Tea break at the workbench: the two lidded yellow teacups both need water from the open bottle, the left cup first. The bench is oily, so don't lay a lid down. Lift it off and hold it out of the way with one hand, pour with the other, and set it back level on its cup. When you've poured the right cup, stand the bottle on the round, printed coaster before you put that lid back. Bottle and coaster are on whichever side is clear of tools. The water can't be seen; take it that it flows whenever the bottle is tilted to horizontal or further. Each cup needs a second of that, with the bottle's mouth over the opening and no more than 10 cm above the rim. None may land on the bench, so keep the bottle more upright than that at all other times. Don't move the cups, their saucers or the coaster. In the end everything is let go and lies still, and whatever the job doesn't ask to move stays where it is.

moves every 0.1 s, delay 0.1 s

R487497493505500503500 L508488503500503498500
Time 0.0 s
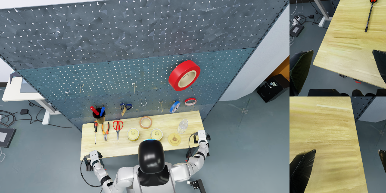C560 R600821350518561577596473499082e567766287 L395816315447551568585534540082e448773253

R475494485509500505500 L517476507500507496500
R469487487513501507500 L521469510501509495500
R467481497516501507500 L526470513501509495500
R465482498516501507500 L530474514501508495500
R466484497515501507500 L532477514501508495500
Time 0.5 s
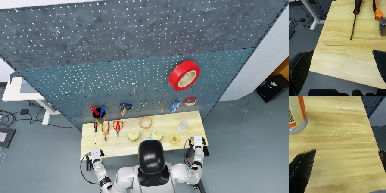C560 R588820343513553584598481497082e563771272 L403807318458554573590529531082e448770249

R466483501515501507500 L534482515500509496500
R463484503514501507500 L536486515500509496500
R464486503513501507500 L536489514500509495500
R468488503512501506500 L538492514500509495475
R471489504511501505500 L539494514500509495475
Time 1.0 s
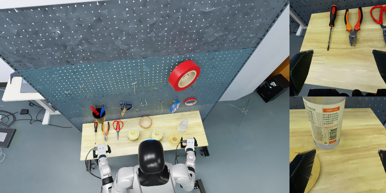C560 R572815343508537592600494493082e555774264 L418800324471556578596522519076e448770248

R473491503510501505500 L539494514500509495486
R483494501506500503500 L539497514500509495500
R492498500 L540499514499509495500
R498500499 L539500514500509495500
R499500498 L540501513500509495500
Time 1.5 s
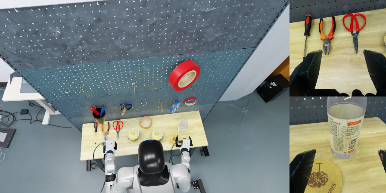C560 R564812345507528596600500492082e550776263 L435799331486558581599516506057e448772252

R499501498 L541502513500510494500
R499501498 L541502514499510495500
L541503514499509495500
L541504513499509494500
L538505511500509495500
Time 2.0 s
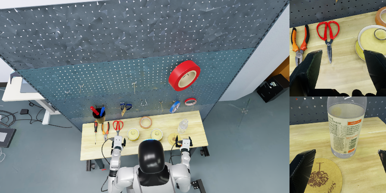C560 R564812344507528596600500492082e550776263 L451799338502558582599508492057e449775258

L526505507499506497500
L523504507500505497500
L520502508500505498500
L520502507500505498500
L517501506501504498500
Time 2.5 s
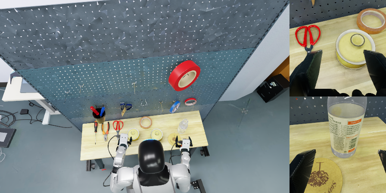C560 R564812344507528596600500492082e550776263 L462801342512558580599502483057e451777263

L515501505500503498500
L513500506501503498500
L512499505501503499500
L512500504
L512499505501503499500
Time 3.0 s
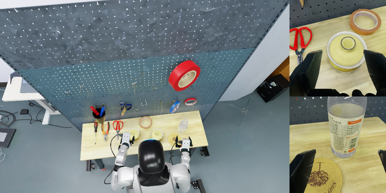C560 R564812344507528596600500492082e550776263 L466802344516558580598500480057e452777265

L510499505
L507499503
L505498503
L505497502
L504497502
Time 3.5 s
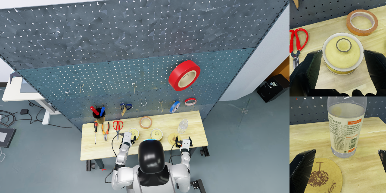C560 R564812344507528596600500492082e550776263 L468803344518559579598500478057e453778266

L505497502
L504497503
L503497502
L502498501
hold
hold
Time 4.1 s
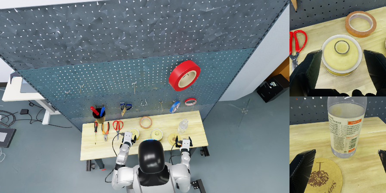C560 R564812344507528596600500492082e550776263 L469802345518558580597500478057e453778267

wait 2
R502498515 L502507508
R504496530 L504514515
R505500523 L503514512
R508503522 L503517511
R509502529 L504519513
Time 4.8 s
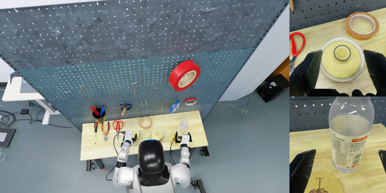C560 R563810353506527596600500493082e551776270 L470805349518557580598500478057e454778270

R507501524 L503515510
R507505520 L501514507
R507504524 L501512507
R506501523 L502510506
R506502512 L501508504
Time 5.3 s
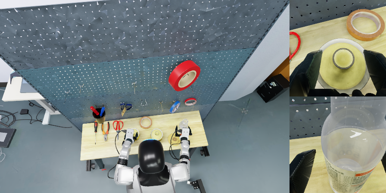C560 R565810365507528596600501492082e552776282 L471811353518558580598500478057e456779273

R504501505 L501504502
R503498505 L501502501
R502497504
R501496504
R501496504501500499460 L500501501500500499460
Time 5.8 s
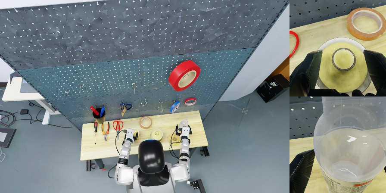C560 R566812366508529595600501492082e552775285 L471813354518558580598500478057e456779274

R501496504501500499460 L500500501500500499460
R501497503501500499460 L500500501500500499460
R501498502501500499460 L500499501500500500474
R501498501501500499460 L500499501500500500473
R501498501501500500460 L500500500500500500474
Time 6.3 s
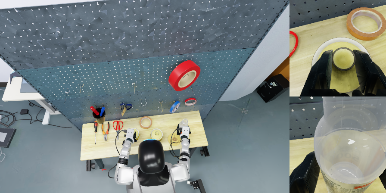C560 R566812367508529595600500492063e552775285 L472813354518558580597500478028e456779274

R500491501 L500493500
R501484500 L499486500
R500469501 L499470500
R498459502 L499459500
R497468502 L499470500
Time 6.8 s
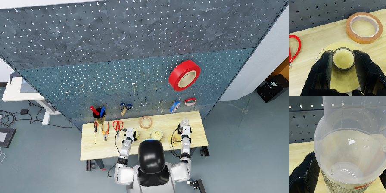C560 R567805367508528596600498492063e553775282 L472806354519557580597500477028e456779275

R496484501 L499488498
R498498500 L498499498
hold
hold
hold
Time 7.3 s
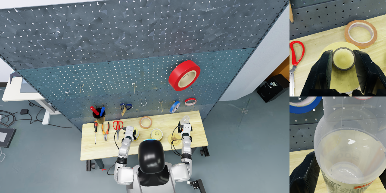C560 R566799367508528596600499492063e555775280 L472801354519558580597499477028e455778276

hold
hold
R493496498499497495490 L485496499
R485493496499495491490 L471491498
R480490496499493487490 L462487498
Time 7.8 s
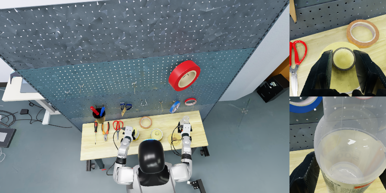C560 R565799367507528596600497494063e555775279 L468800354518558580597500478028e453778276

R486492498500495491490 L477491499
R485493499499494491490 L475494499
R484493498499494489490 L469496498
R480492497499493486490 L458495498
R486495498499495490490 L472496500
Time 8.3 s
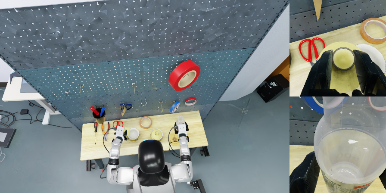C560 R557795365502529596598483503063e556775276 L455797352518558579597500477028e445774274

R485495498499495490490 L471497500
R483495498499494488490 L466498499
R479494497499493487490 L458498499
R475494498499491484490 L473497500
R470495498499490482490 L486498500
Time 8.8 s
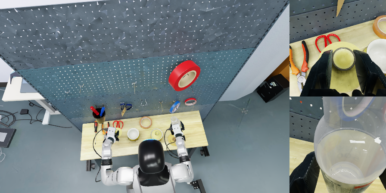C560 R549793364496530595593467514063e557775276 L441797351519558579597500477028e440770272

R467496498499489480490 L494498500
R465495499499489480490 L495498500
R466496500499489479490 L495498500
R467498501499489479490 L495499500
R467500501499490479490 L496499501
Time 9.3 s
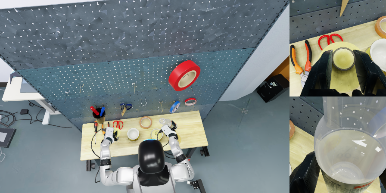C560 R534791363487534593577444531063e557774280 L440796351519558579597499477028e439769271

R467501501499490479490 L498500500
R467502501499490479490 L499500500
R467504502499489480490
R469506503499490479490
R469508504499490479490
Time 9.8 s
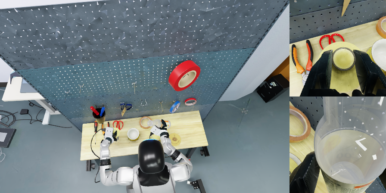C560 R518792363481539590550425544063e554772289 L439796351518558580598499478028e439769271

R469508505499490479490
R470509505499490479490
R472509506500491480490
R475509507500492482490
R483506507501494486490
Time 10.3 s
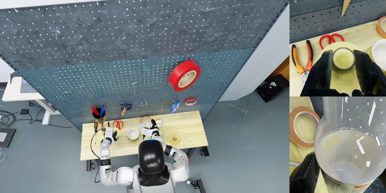C560 R503796364477548585518416552063e547769300 L439796351518558580598499478028e439769271

R487504507501495488490
R489502506502496490490
R488500507502496491490
R490500507503497492490
R491498507503497493490
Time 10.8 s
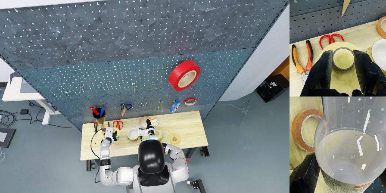C560 R497799365478553582500416554063e541767304 L439796351518558580598499478028e439769271

R493497506503498495490
R496498506506499491490
R498500506508500487490
R500499506509500487490
R503495507511501484490
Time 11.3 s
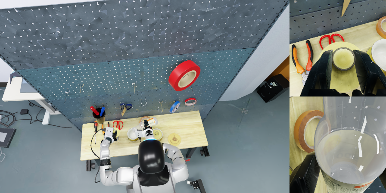C560 R494802365481553583488415552063e536766305 L439796351519558580598499478028e439769271

R503492507513501481490
R502490507514500479490
R503491506513501478490
R503491506510501485490
R502491505507501493490
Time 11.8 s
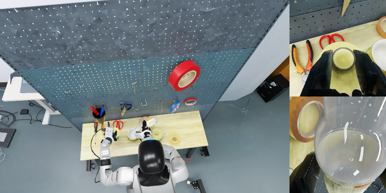C560 R495803366493545589465415540063e530765305 L439796351519558580598499478028e439769271

R502491506505500497490
R501491506505500498490
R500491505505500499490
R499491505504500499490
R499492504503500500490
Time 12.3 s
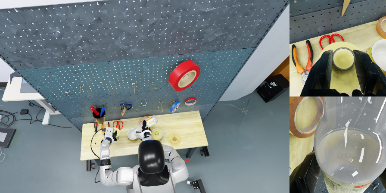C560 R496802367495543590462416538063e529765305 L439796351519558580598499478028e439769271

R500495502
hold
hold
hold
hold
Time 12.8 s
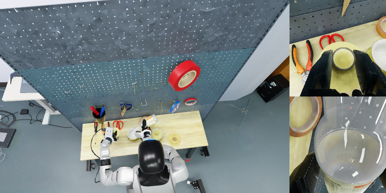C560 R495800367495541591462415536063e529765305 L439796351519558580598499478028e439769271

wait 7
R500501500497500507490
R499501500494500514490
R497502499491500520490
R497503498489500522490
R497497498489500523490
R498492498490500523490
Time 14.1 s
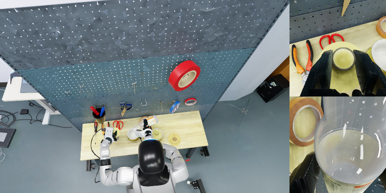C560 R495800367486548587481413545063e535766305 L439796351519558580598499478028e439770271

R510487493495502520490 L508500501
R522486488498504516490 L516500501
R530483486501505515490 L523501501
R520485491502504511490 L517501500
R520485493503504511490 L524502501
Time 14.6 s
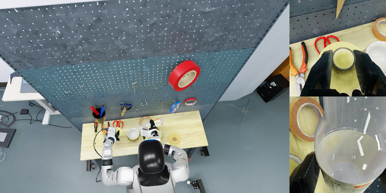C560 R505797364480550585505414551063e547768301 L444796352519557580598499478028e441771272

R526486494504505511490 L533503502
R536487492504506513490 L542504502
R522488495503503510490 L529503500
R521489496503503511490 L528507500
R528492495503504512490 L532511501
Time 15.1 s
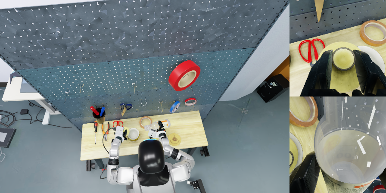C560 R517793361481544588521414547063e558769293 L457797353519557580598499478028e447775274

R539495493502506514490 L541514501
R524492497503503511490 L529510501
R523491498504503511490 L521517501
R529495496504504512490 L516525501
R539499494503506513490 L519532500
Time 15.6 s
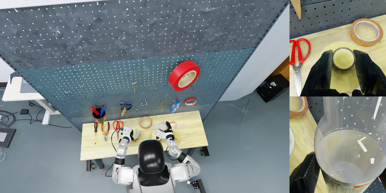C560 R531792358482539590537418543063e565768283 L468803354518558580598499478028e453778275

R526496498503504511490 L514523500
R527498498503504511490 L509515499
R532501497503505512490 L506511499
R539504495503507512490 L506511499
R529500497503505510490 L506509499
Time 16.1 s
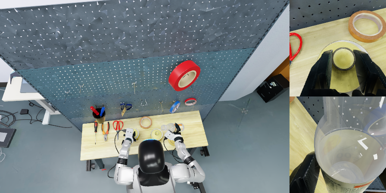C560 R545794357484534593552423537063e569766275 L470811354517558580598500479028e456779274

R524501497503504509490 L506506498
R522502496502503508490 L507503498
R522504496502504508490 L506502498
R519502496502503507490 L506502498
R516501497502503506490 L506502498
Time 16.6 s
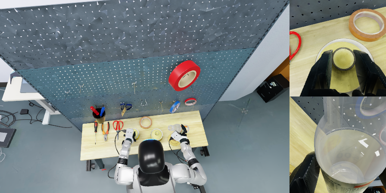C560 R555796356486530594562428532063e571765271 L471812354518557580598500479028e456779274

R513501496501502506490 L504502498
R512500497501503505490 L503501499
R512500497501503505490
R512501497501503505490
R512501496501502505490
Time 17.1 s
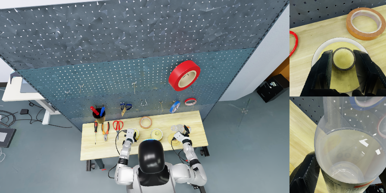C560 R559797355487529595566431530063e571765270 L472813354518558580597500478028e456779274

R509500497501502504490
R506499497501501503490
R505498498
R504498498
R504498498
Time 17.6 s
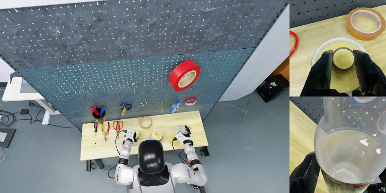C560 R560798355487528595567432529063e571765270 L472813354519558580597499478028e456779274

R504497498
R503497499
R502498499
hold
hold
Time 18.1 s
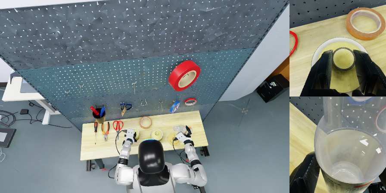C560 R561797355488527595569433528063e571765270 L472813354519558580597499478028e456779274

hold
L500500500500500500530
L500500500500500500530
L500500500500500500523
L500500500500500500505
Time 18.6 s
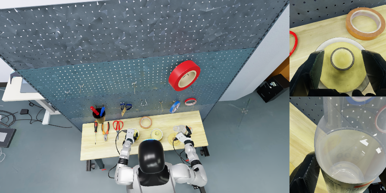C560 R561797355488527595569433528063e571765270 L472813354519558580597499478054e456779274

hold
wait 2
L499491497
L498482495
L509475493501506500500
L520474492500512500500
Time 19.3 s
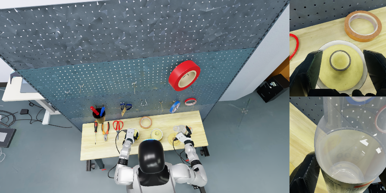C560 R561797355488527595569433528063e571765270 L473809353520557580597500476056e456779274

L532481491499517500500
L540487491499519499500
L531495493499514499500
L531498492499514500500
L535499492499516500500
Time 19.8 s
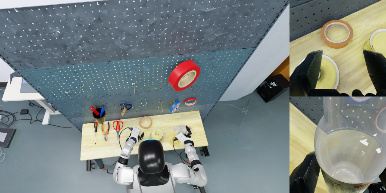C560 R561797355488527595569433528063e571765270 L486801351537557574589499455056e454778277

L530500493499513500500
L528503493499513501500
L528505493499513501500
L529504494500513500500
L518503497500508500500
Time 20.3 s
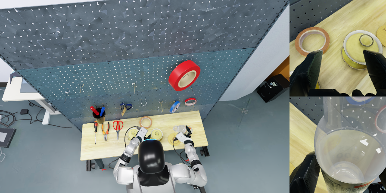C560 R561797355488527595569433528063e571765270 L500801348552557563577499437056e455777282

L515503497500506500500
L514502498500506500500
L514502498500506500500
L512502499500505500500
L510502499500504500500
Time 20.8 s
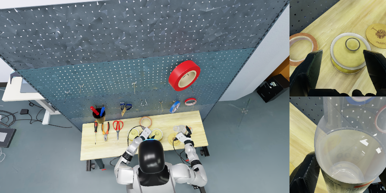C560 R561797355488527595569433528063e571765270 L507802347559557557570499429056e456777284

L508501499500504500500
L508501499500504500500
L508501499500504499500
L507501500500503499500
L504500501
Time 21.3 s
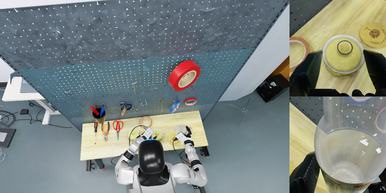C560 R561797355488527595569433528063e571765270 L511803346562557553565499424056e457777286

L502499501
hold
L500499502
L500499502
L500499502
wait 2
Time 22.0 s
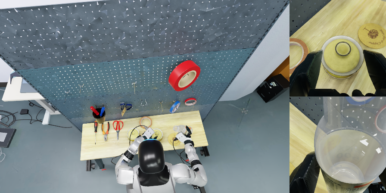C560 R561797355488527595569433528063e571765270 L512803346563557552565498424056e458776287

L507508505
L515517509
L517524511
L514526510
L508521506
L505514503
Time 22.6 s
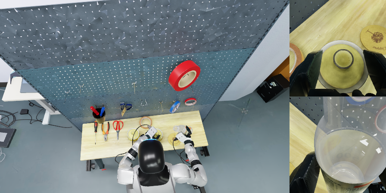C560 R561797355488527595569433528063e571765270 L517810351564556552565498424056e463777290

L502507501
L502503501
hold
hold
L502500499500500500460
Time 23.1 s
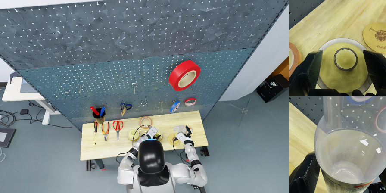C560 R561797355488527595569433528063e571765270 L518813351563557553565498424056e465776290

L502500499500501500460
L501500499501500501460
L500500500500500501474
L499500500500500500474
L500501499500500500474
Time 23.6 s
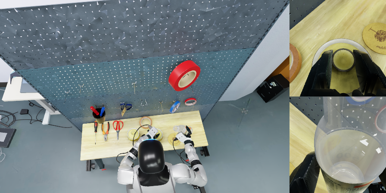C560 R561797355488527595569433528063e571765270 L518813351563557553565499424028e465776290

L500493500
L499486500
L500471499
L499460501
L500470500
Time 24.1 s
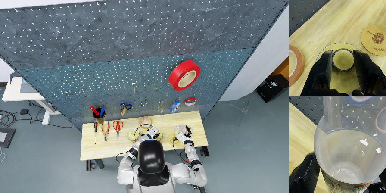C560 R561797355488527595569433528063e571765270 L518807351563557553564500424028e464776291

L499486500
L498498500
L498499501
L499498501
L499499501
